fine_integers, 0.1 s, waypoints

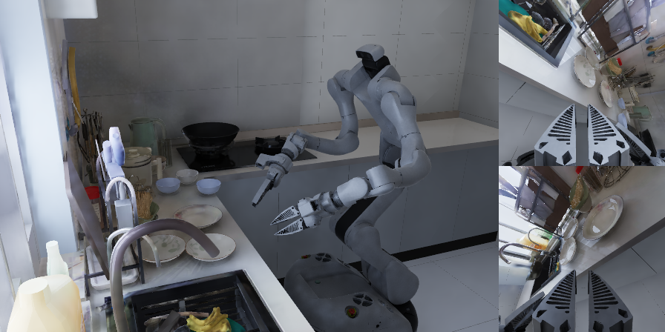R 575 137 100, 71 45 -54, -15 -65 -74, 29. L 579 374 102, 63 -52 -58, 15 -65 74, 28. Base. Camera 1115 1644 837, -30 -89 -34, -95 32 0
57503,13656,9955,-21948,5831,-8402,2868,57925,37353,10233,22226,5232,7204,2822,0,0,0

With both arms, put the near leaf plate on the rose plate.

57504,13643,9948,-22013,5777,-8411,2819,57879,37308,10150,22279,5230,7215,2806,1882,552,0
